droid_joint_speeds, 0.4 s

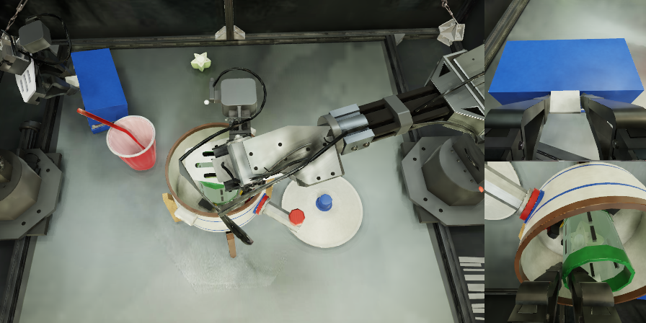R joints 17 23 -22 -27 96 105, -41 -12 209, 46 3 -89, -5 100 1, 4. L joints 94 -21 60 -55 52 114, 234 354 90, 25 -63 -74, -94 -34 -3, 32. Camera -317 -14 778, 44 -1 -90, -3 -100 0

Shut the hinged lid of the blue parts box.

[0.00, 0.13, -0.21, 0.04, 0.21, 0.26, 1.00, 0.13, 0.07, 0.07, -0.15, 0.05, 0.29, 0.43]
